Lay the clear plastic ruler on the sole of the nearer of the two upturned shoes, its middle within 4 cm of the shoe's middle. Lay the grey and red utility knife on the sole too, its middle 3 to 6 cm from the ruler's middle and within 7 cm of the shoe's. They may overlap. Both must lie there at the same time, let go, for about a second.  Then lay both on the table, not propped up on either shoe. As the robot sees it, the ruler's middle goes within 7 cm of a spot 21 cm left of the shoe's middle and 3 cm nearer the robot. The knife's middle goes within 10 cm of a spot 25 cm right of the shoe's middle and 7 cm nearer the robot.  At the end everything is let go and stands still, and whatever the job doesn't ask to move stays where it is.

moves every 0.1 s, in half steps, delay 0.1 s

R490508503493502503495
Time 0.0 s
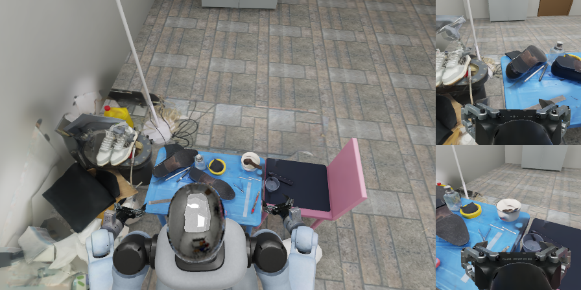C558 R570803363477557579596500529104e567762216 L405804357519559579597500477104e420764213

R481516506488506506495
R464520516482508512485e581482521
R456528520475510514487e681418536
R448540514469508509479
R446550510464510509485e695416620
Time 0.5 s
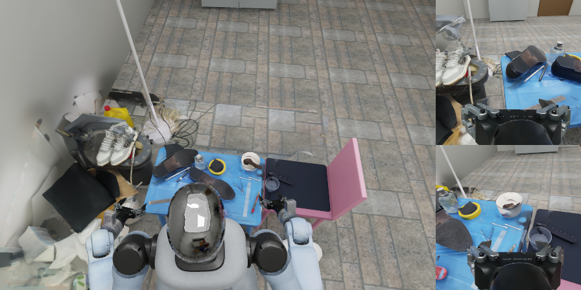C558 R563809367478568570598514517084e588756227 L405804357519559579597500477104e420764213

R446546513464510502480e657452652
R451540517465512494487e609500667
R451528517470512491484
R453522513472512487489
R456518513474512489486e505560654
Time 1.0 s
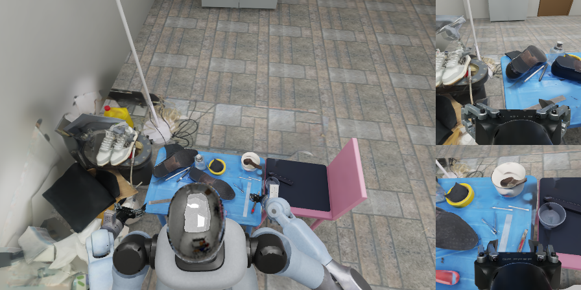C558 R552820368491588546599512498058e615754263 L405804357519559579597500477104e420764213

R461516516474514489491e489560649
R473524517475514487488
R470528521481512492491
R481524513485510494494
R500520510492506494500e521448577
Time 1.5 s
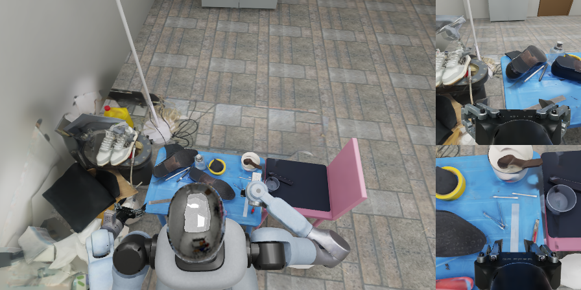C558 R544826370502596526599502484043e613763293 L405804357519559579597500477104e420764213

R503520510
R503520502497500498500
R500516500e505482521
R497514500e509474526
R503512502498502499500
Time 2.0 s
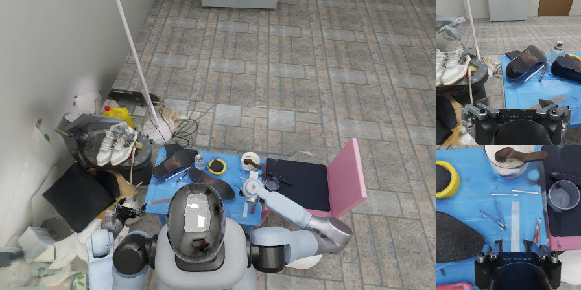C558 R543830371504597524599501483042e616757303 L405804357519559579597500477104e420764213

R502512501
R499514502
R499510502e505480521
R500506497e508478520
R505498503
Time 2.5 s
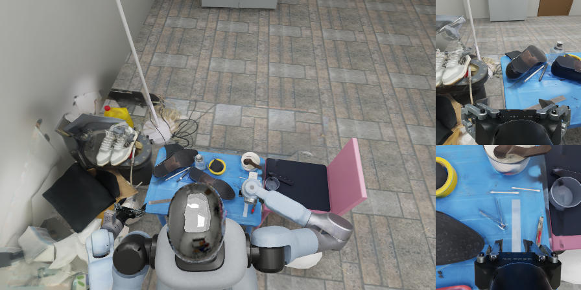C558 R544833371504597524598500482042e616754305 L405804357519559579597500477104e420764213

hold
hold
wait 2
R501504498
R502510497498502499500
R503512495
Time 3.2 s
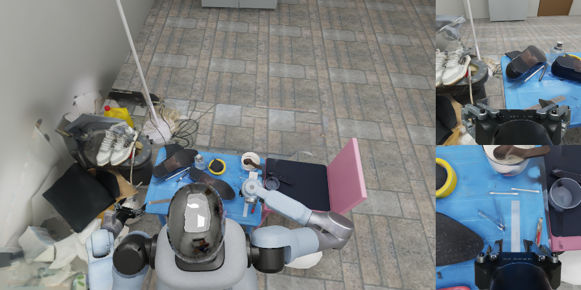C558 R544833371504597523598500482042e617753306 L405804357519559579597500477104e420764213

R502514494e505486511
R502514494500502500500e505482513
R506510499
R503508500
R503508500
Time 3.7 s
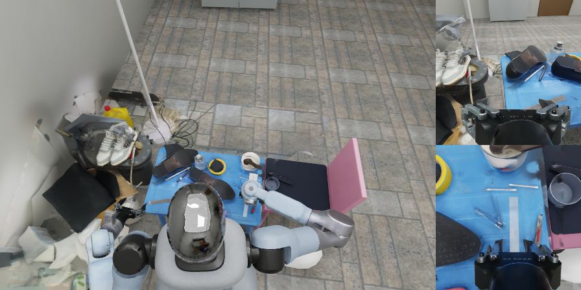C558 R544836370505597523598500481042e617751308 L405804357519559579597500477104e420764213

R501510498
R501510498e502488514
R500510497e503486517
R500500500
R500500500
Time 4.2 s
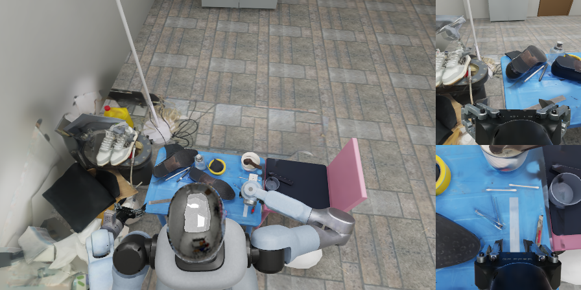C558 R544837371505597524598500480042e618749309 L405804357519559579597500477104e420764213

hold
hold
R498500499500500500469
R498500499500500500469
R498502499502500501478
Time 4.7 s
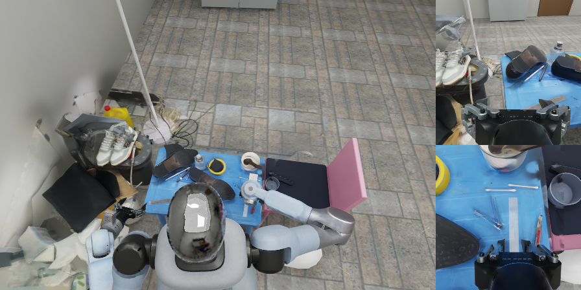C558 R544837371505597523598500480026e618749309 L405804357519559579597500477104e420764213

R500500500502500501493
R501500498500500500493
R501500498500500500493
R501500498
R498500499
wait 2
R497478500
R494456501
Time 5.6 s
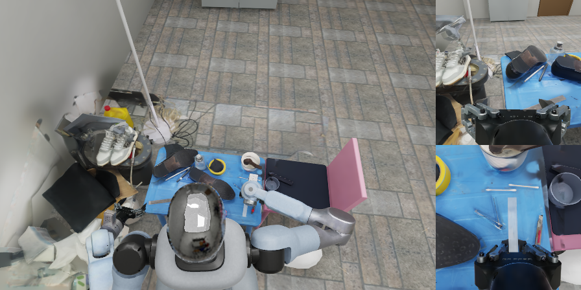C558 R544836369505597523598500480019e617749311 L405804357519559579597500477104e420764213

R464430519506502499490
R437422526509502501490
R420436526509500504490e470480589
R433454525509502501490e472440608
R440460526508500499490
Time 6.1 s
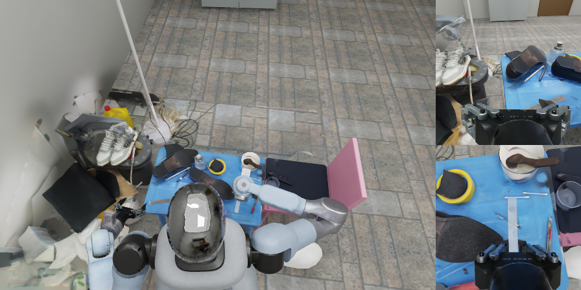C558 R531822373505596527597501477019e612747324 L405804357519559579597500477104e420764213

R463472518
R460482518506500499490e468460565
R444486519506504499490e449454584
R433480525508502499490
R459488520
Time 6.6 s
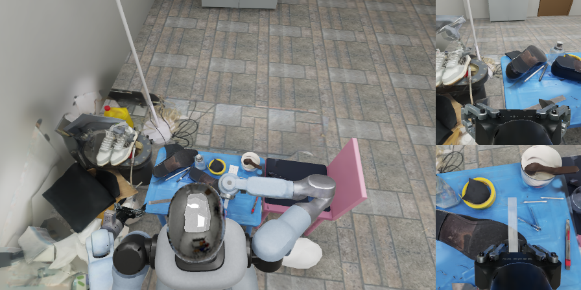C558 R516817377505595532597503476019e601736344 L405804357519559579597500477104e420764213

R458492517503500500490
R444494519506504499490e437466561
R431490524507502500490e422460567
R458492521
R463496520506502499490
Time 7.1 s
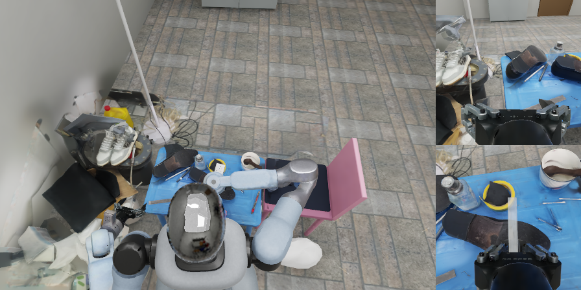C558 R503815381505594534597504475019e587730358 L405804357519559579597500477104e420764213

R457502516506504499490e444478536
R455502515e442468537
R469498519
R478500514503502500490
R486508509e471470516
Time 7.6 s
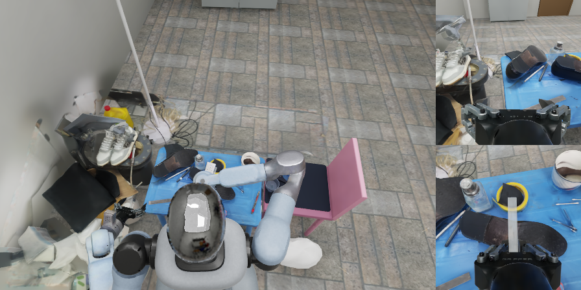C558 R493816383506593537596504473019e576726364 L405804357519559579597500477104e420764213

R490512507e474464516
R496508512
R495510506
R494510505e484484508
R494510505e481482509
